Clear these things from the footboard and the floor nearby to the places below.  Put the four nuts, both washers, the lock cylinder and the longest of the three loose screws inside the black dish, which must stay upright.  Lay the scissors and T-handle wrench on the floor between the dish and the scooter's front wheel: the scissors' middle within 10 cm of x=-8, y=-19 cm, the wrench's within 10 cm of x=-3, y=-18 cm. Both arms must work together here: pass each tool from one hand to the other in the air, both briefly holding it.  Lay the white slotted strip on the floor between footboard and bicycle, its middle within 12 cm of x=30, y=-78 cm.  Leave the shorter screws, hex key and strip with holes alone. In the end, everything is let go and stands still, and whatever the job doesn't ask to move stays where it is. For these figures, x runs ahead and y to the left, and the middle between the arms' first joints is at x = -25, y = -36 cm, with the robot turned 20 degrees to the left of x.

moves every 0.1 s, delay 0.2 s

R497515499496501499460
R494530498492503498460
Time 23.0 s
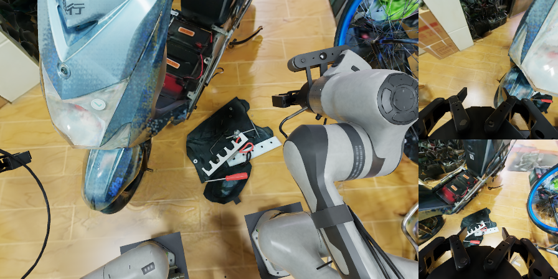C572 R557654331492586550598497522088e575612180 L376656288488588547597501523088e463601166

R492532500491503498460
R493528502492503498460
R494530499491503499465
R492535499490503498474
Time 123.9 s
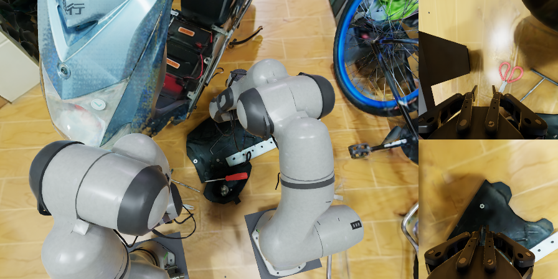C572 R527790372500600499596499473012e544630311 L462774254505594467486533593040e458602262

R495489466499497500490
R495491466499497500490
R498496480
R498495481501498500490
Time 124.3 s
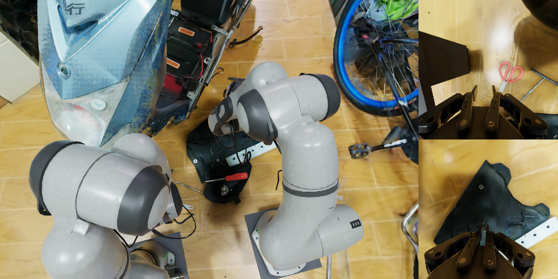C572 R526787357500600498598499478012e543623307 L462774254505594467486533593040e458602262

R497494474
R495491463500497500490
R496494478
R497495482500499500490
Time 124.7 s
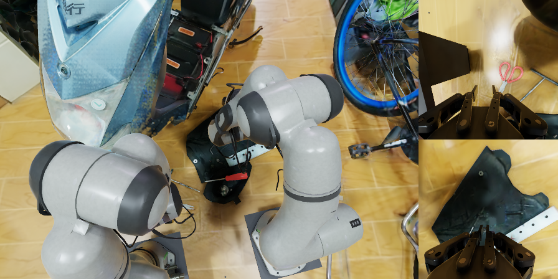C572 R524785346500600498598500481012e542619304 L462774254505594467486533593040e458602262

R497495476500498500490
R495492463500497500490
R496493478
R497495481500499500490
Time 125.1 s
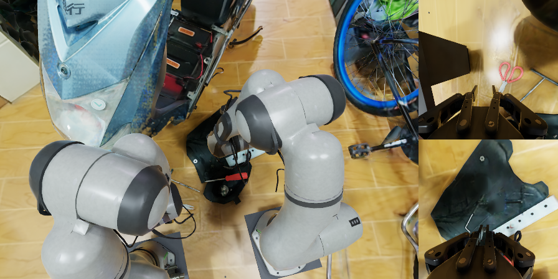C572 R523783335500600497599499485012e541615300 L462774254505594467486533593040e458602262

R497495476499498500490
R495492464499497500490
R496493479
R496496480500499500490
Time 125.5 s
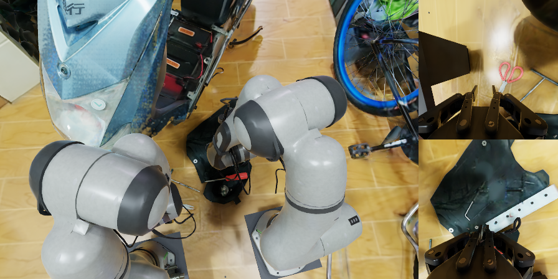C572 R522781324500600496599499488012e539612296 L462774254505594467486533593040e458602262

R496498475500498500490
R495495463500497500490
R496495478
R496497481500499500490
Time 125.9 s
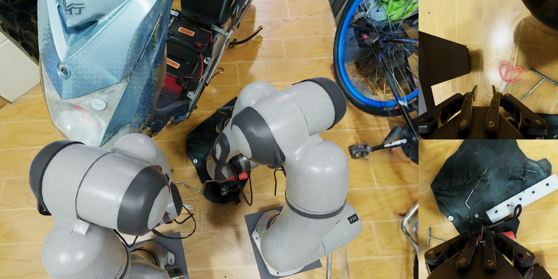C572 R520779313501600496600499491012e538609293 L462774254505594467486533593040e458602262

R496499476500498500490
R495499464500497500490
R494499464500497500490
R494499467500497500490
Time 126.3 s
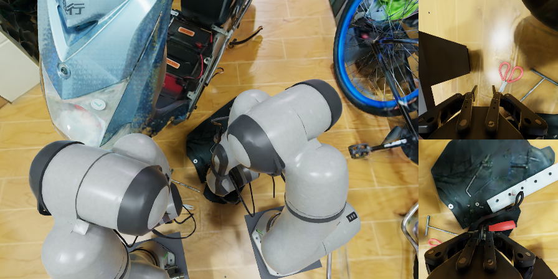C572 R519778302501600495600499495012e535608290 L462774254505594467486533593040e458602262

R496499477
R496506475500499501490
R495513472499498501490
R495513477
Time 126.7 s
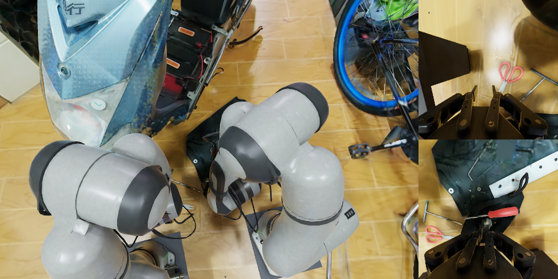C572 R517778289501600495600499499012e530609288 L462774254505594467486533593040e458602262

R496518487
R497523493
R498528493
R498516497
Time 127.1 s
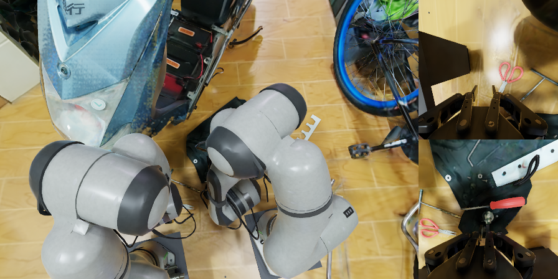C572 R516784281500600494600500500012e524616291 L462774254505594467486533593040e458602262

R498510501
R499510502
R500515501
R499513502
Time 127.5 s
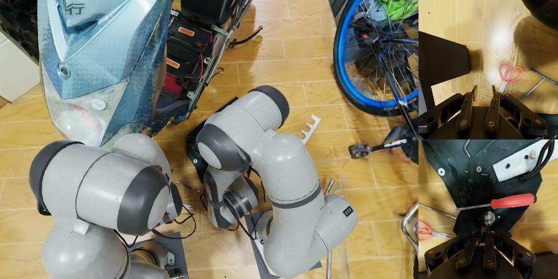C572 R516791279500600494600500500012e519626296 L462774254505594467486533593040e458602262

R499509501
R499508501
R499509501
R499509501
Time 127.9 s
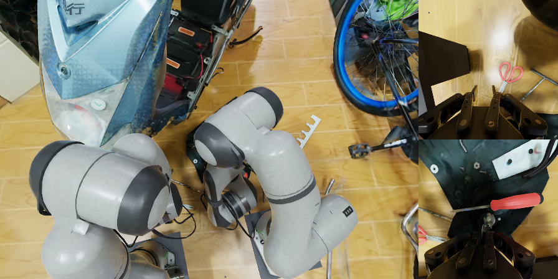C572 R516795280500600494600500500012e518631298 L462774254505594467486533593040e458602262

R499508501
R499504501
R499502501
hold
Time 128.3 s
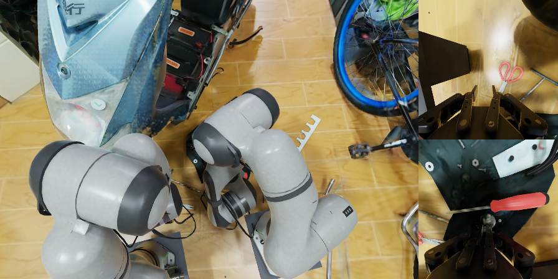C572 R516798280500600494600500500012e517634299 L462774254505594467486533593040e458602262

hold
R499501500500500500524
R499500500500500500524
R499481500500500500524
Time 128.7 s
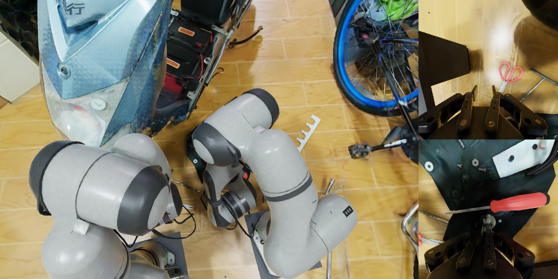C572 R516798280500600494600500500012e517634299 L462774254505594467486533593040e458602262

R498462500500500500515
R493448508500499499507
R488449516500497499500
R481472524500495499500
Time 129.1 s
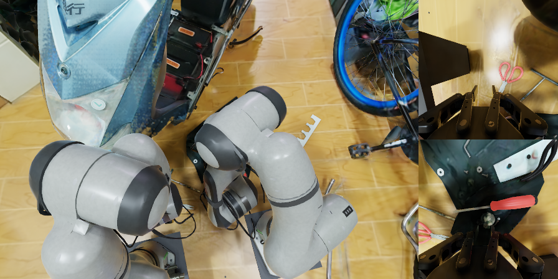C572 R515789281500600495600500501036e519624294 L462774254505594467486533593040e458602262

R481490525500494500500
R481502527501494500500
R488501518500496500500
R488498517500496499500
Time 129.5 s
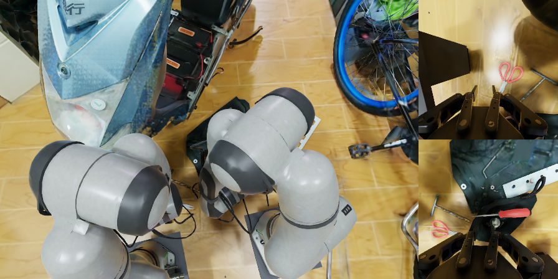C572 R507778290500600496600500508036e525608283 L462774254505594467486533593040e458602262

R484499522501494499500
R478500530501494499500
R486501518500496500500
R489502518500496500500
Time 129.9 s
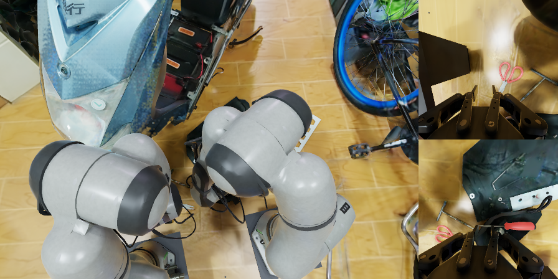C572 R499778300501600498599500516036e524608282 L462774254505594467486533593040e458602262

R486501522501494500500
R477501530501494500500
R486501518500496499500
R490511515500496499500
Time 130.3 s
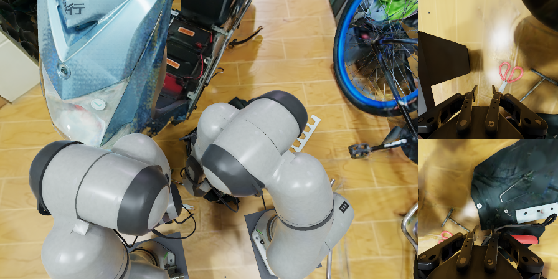C572 R492778309500600499597500523036e522610283 L462774254505594467486533593040e458602262

R489520517501494500500
R484525522501494500500
R491516514500496500500
R497512505
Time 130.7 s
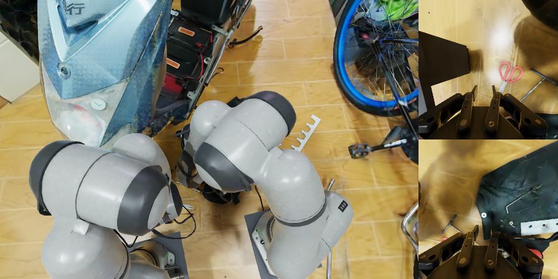C572 R486783316501600500595499531036e518615285 L462774254505594467486533593040e458602262

R501513500500498500500
R500519500
R499516501501498500500
R499510501
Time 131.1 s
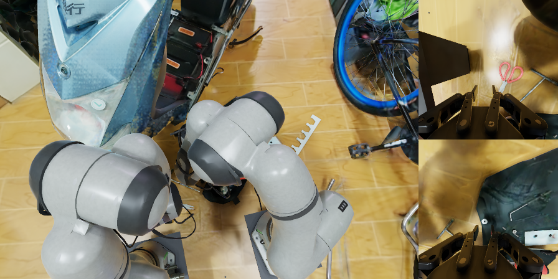C572 R484790318501600500594499534036e515622289 L462774254505594467486533593040e458602262

R500507502
R501508501500499500500
R501508501
R500507501
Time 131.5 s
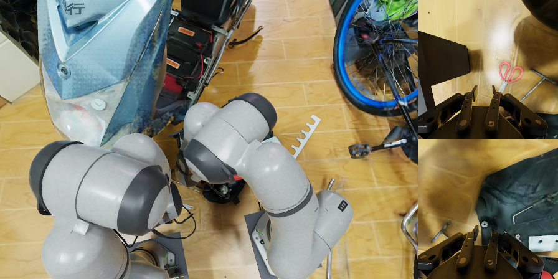C572 R484794318501600501593499536036e513626290 L462774254505594467486533593040e458602262

R500507501500499501500
R500505501
R500502500
hold
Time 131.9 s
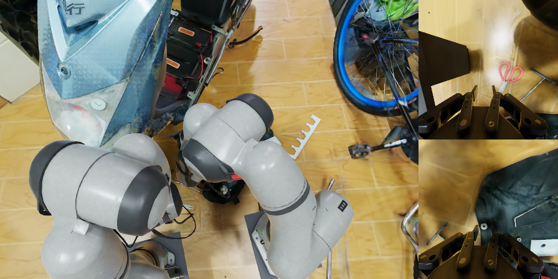C572 R484797319501600501593499538036e512629291 L462774254505594467486533593040e458602262

hold
hold
hold
R500502499
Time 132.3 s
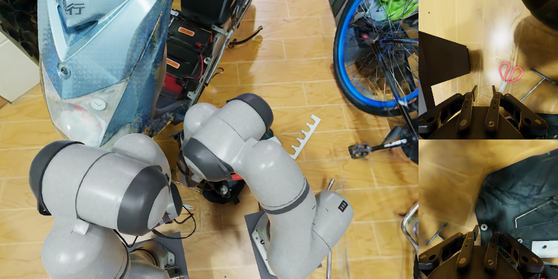C572 R484797319501600501593499538036e512630292 L462774254505594467486533593040e458602262

R499505498
R499506498
R499507499
R499507499
R498506499
R498507500
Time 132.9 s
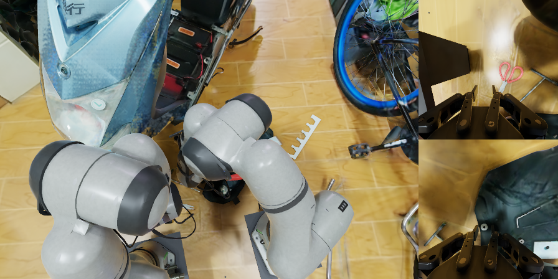C572 R484799318501600500593499538036e511631292 L462774254505594467486533593040e458602262

R499507500
R500507500
R500500500
hold
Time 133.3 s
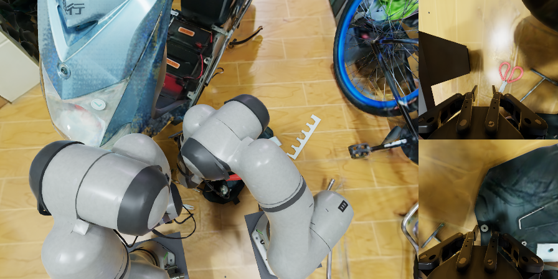C572 R484801318501600500593499538036e511633293 L462774254505594467486533593040e458602262

R500499500
hold
R500500500500500500464
R500501500500500500464
R500501500500500500467
R500501500500500500476
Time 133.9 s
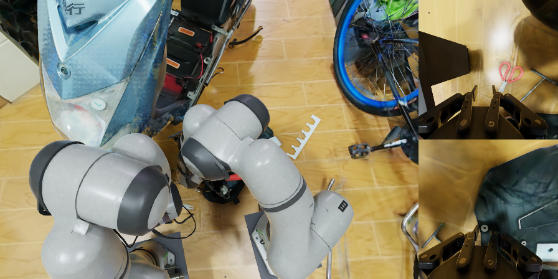C572 R484801318500600500593499538029e511633293 L462774254505594467486533593040e458602262

R500501499500500500482
R500501499500500500482
R500501499500500500482
R500482499500502500490
R500463499499503500490
R505445494499507499490
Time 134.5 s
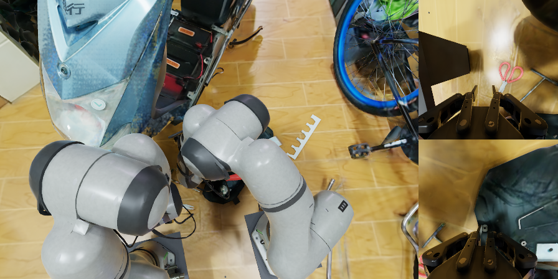C572 R484800318500600501593499537018e512630292 L462774254505594467486533593040e458602262

R511443489498510499490
R519465479499509500490
R523484474499507500490
R524494473499507500490
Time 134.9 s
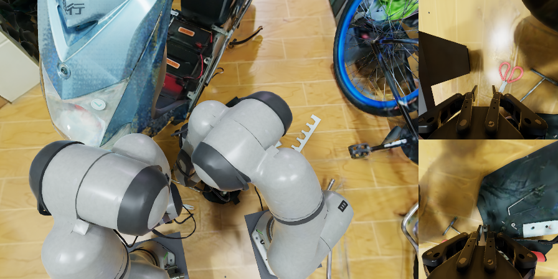C572 R486781315501600499596499527018e518615285 L462774254505594467486533593040e458602262

R513494486500505500490
R513494485500504500490
R517498479499506500490
R525499471499507500490
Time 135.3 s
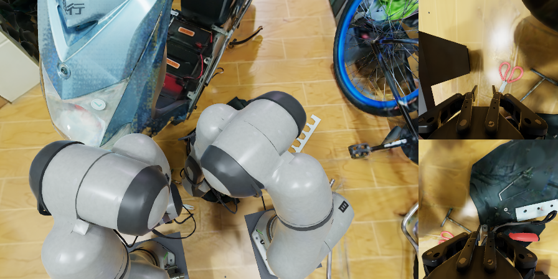C572 R494778306501600498598499519018e522610282 L462774254505594467486533593040e458602262

R515497484500504501490
R514497484500504501490
R517499479499506501490
R520499477499506500490
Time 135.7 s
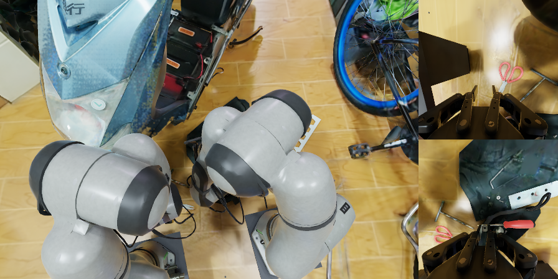C572 R502778297501600496599499511018e524608282 L462774254505594467486533593040e458602262

R518503480500505500490
R517508479500506500490
R517508480500505501490
R512517489
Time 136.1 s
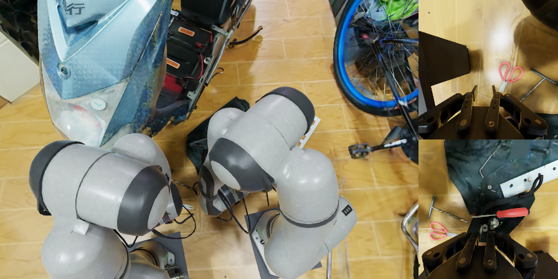C572 R510779288502600495600498503018e525610285 L462774254505594467486533593040e458602262

R505524497
R504529497
R502515499
R499509502
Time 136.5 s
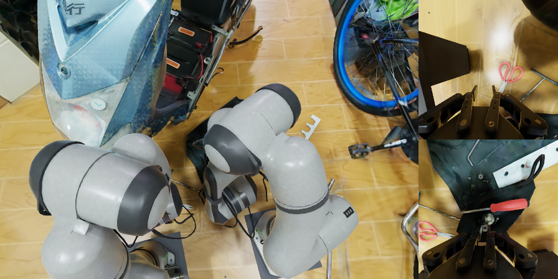C572 R515787283501600494600499500018e523619293 L462774254505594467486533593040e458602262

R498509503
R500514502
R500512503
R499508503
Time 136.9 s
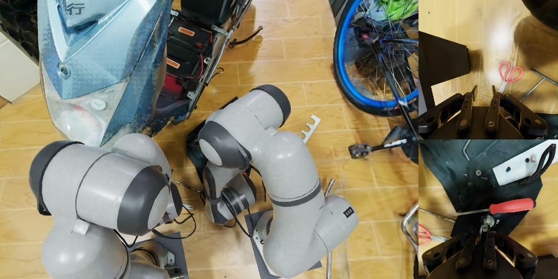C572 R516793282501600494600499500018e520626297 L462774254505594467486533593040e458602262

R499506502
R499507502
R500507502
R499507503
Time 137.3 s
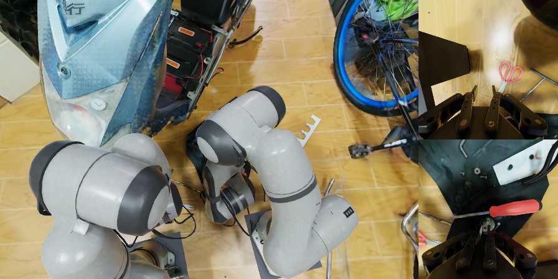C572 R515796283501600494600499500018e519631299 L462774254505594467486533593040e458602262

R499504502
R499501501
hold
hold
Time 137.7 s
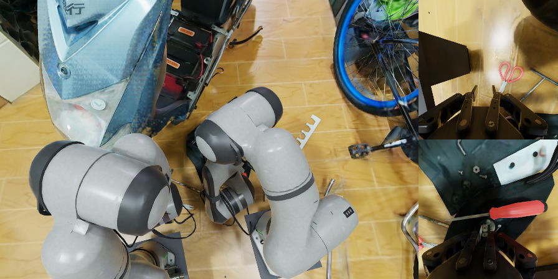C572 R515799283501600494600499500018e518634300 L462774254505594467486533593040e458602262

hold
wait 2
R500499501500500500514
R500499500500500500512
R500481500500500500512
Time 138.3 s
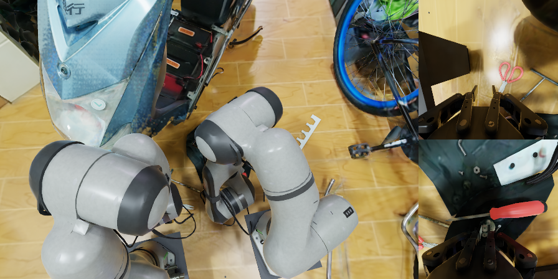C572 R515799283501600495600499500018e519633300 L462774254505594467486533593040e458602262

R500462500500500500505
R501446505500499500500
R503445511500498499500
R504466523500496500500
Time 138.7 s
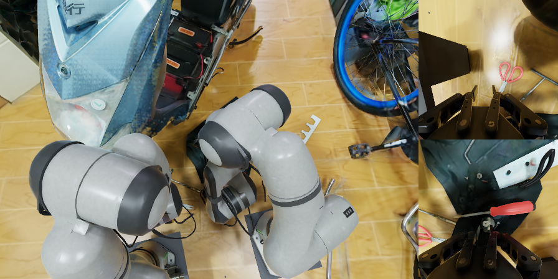C572 R515789284500600496600500501030e522623295 L462774254505594467486533593040e458602262

R505484531500495500500
R507496536500495500500
R504498522500497500500
R502498521501497500500
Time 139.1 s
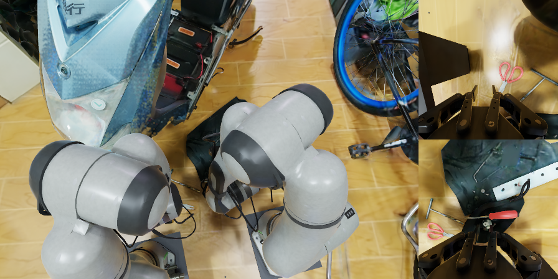C572 R517775294501600497600500506029e532606285 L462774254505594467486533593040e458602262

R504501526501495500500
R506502539501494501500
R505502526500496500500
R505503523501497500500
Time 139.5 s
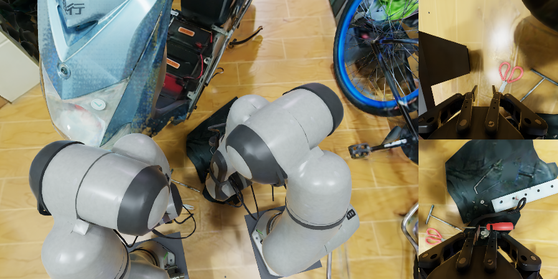C572 R518775305501600498599500512029e534605286 L462774254505594467486533593040e458602262

R502504526501495500500
R504506538501495501500
R506505526500497500500
R505506523500497500500
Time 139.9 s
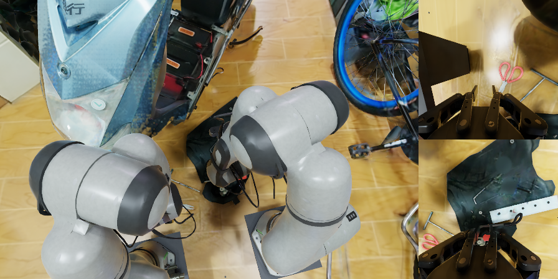C572 R519775317500600500598500518029e537606289 L462774254505594467486533593040e458602262

R501506526501495500500
R505509537501494500500
R506508525500497501500
R504507522501497501500
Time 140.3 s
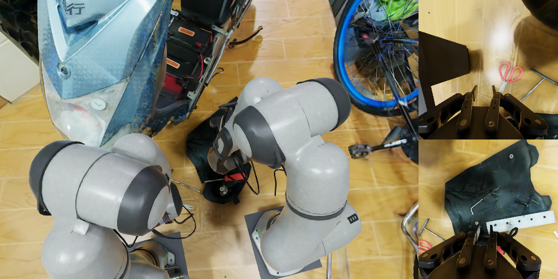C572 R521777328500600501597500524029e539609294 L462774254505594467486533593040e458602262

R502507527501495501500
R504510537501495500500
R505508525500497500500
R504507523501496500500
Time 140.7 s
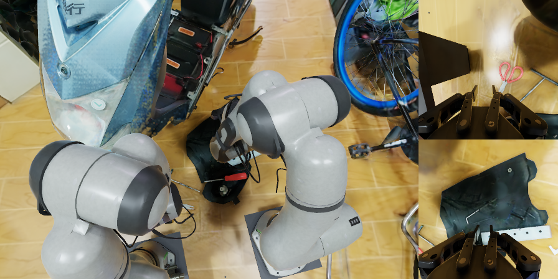C572 R522780340499600503595500530029e542613299 L462774254505594467486533593040e458602262

R502507526501495501500
R505510537501495501500
R505508525500497501500
R503506523500497501500
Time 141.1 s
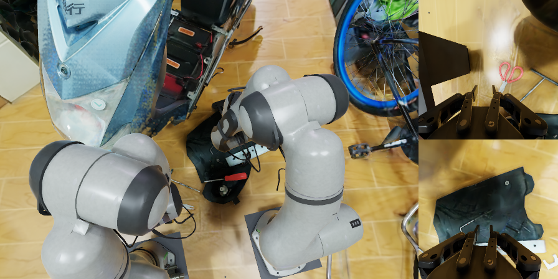C572 R524783351499600505593500536029e544618303 L462774254505594467486533593040e458602262

R501507526501495500500
R505510537501495500500
R505508524500497501500
R503507523500496501500
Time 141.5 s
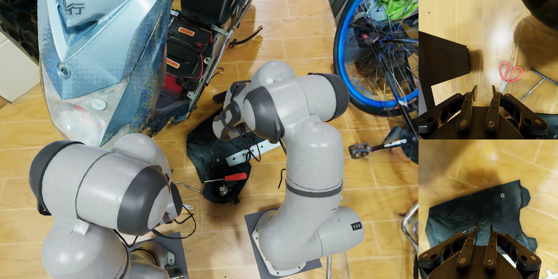C572 R525786363498600506591499541029e547623307 L462774254505594467486533593040e458602262

R502507528501495501500
R504510535501496500500
R503509524500497501500
R502507517500497501500
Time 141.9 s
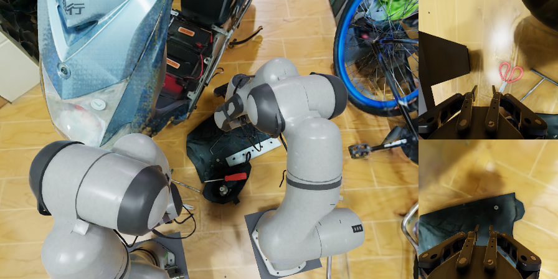C572 R527788374498600507589499546029e550629311 L462774254505594467486533593040e458602262

R501507515
R502509517500498500500
R501508514
R501505511
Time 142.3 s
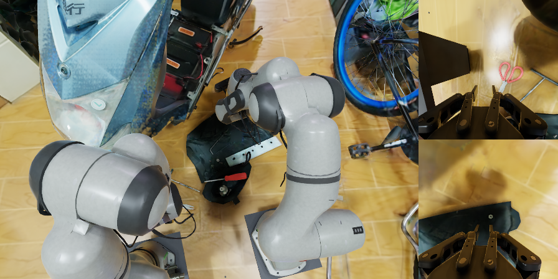C572 R528792382497600508587499549029e552634314 L462774254505594467486533593040e458602262

R501504508500499501500
R501504507
R501504507
R501504508
